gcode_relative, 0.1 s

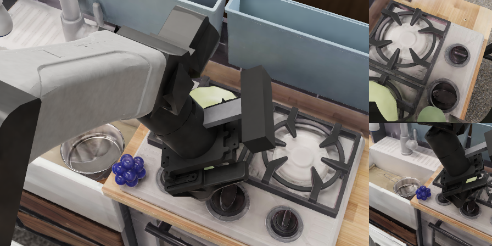R 286 -59 25, 19 -48 -85, -92 -38 1, 53. Camera 13 -162 606, 49 23 -84, 42 -91 0

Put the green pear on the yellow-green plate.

G91 G1 X0.0 Y0.0 Z0.0 A0.1 B-0.1 C0.3 S48.9
